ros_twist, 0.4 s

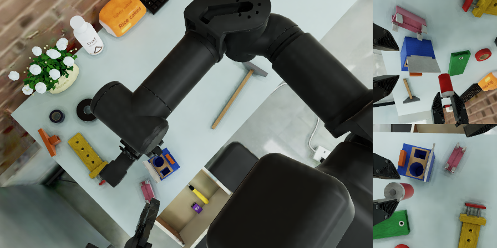R 338 40 163, 4 4 -100, 100 5 5, 33. L 209 157 130, 40 -76 -51, -5 -58 82, 42. Camera 199 22 998, 11 -12 -99, -73 -69 0

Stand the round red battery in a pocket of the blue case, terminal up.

right_twist: {linear: {x: -0.063, y: 0.011, z: 0.001}, angular: {x: -0.04, y: 0.05, z: -0.32}}
right_gripper: {position: 0.000}
left_twist: {linear: {x: -0.101, y: 0.018, z: -0.060}, angular: {x: 0.33, y: -0.04, z: 0.00}}
left_gripper: {position: 0.041}
